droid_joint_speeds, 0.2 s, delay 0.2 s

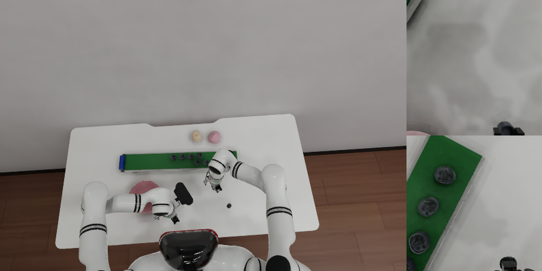R joints 70 98 -153 -59 84 64 118, 340 -99 67, -3 5 -100, -89 -46 0, 1. L joints -65 -96 162 93 -63 -64 -30, 228 91 59, 0 -1 -100, -88 -47 0, 23. Camera 65 -43 1296, 40 -2 -92, -8 -100 -1

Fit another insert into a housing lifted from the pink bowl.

[0.00, 0.01, 0.02, -0.14, -0.03, -0.02, 0.88, 1.00, 0.19, -0.11, -0.16, -0.08, 0.18, -0.15, 0.15, 0.41]
